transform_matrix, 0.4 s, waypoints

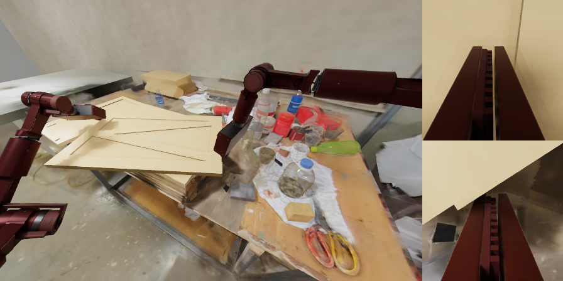R 608 -58 133, 11 16 -98, 81 -58 0, 0. L 862 604 144, 74 9 -67, 12 -99 -1, 0. Base. Camera 220 1 529, 77 0 -64, 0 -100 0
right matrix: 0.574 0.811 0.113 0.608 0.795 -0.585 0.164 -0.058 0.199 -0.004 -0.980 0.133; gripper: 0.000
left matrix: 0.667 0.116 0.736 0.862 0.073 -0.993 0.091 0.604 0.742 -0.007 -0.671 0.144; gripper: 0.000
base: 0.000 0.000 0.000

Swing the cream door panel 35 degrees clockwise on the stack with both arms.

right matrix: 0.576 0.808 0.122 0.568 0.788 -0.589 0.179 -0.038 0.216 -0.007 -0.976 0.133
left matrix: 0.667 0.116 0.736 0.887 0.073 -0.993 0.091 0.599 0.742 -0.007 -0.671 0.144
base: 0.000 0.000 0.001
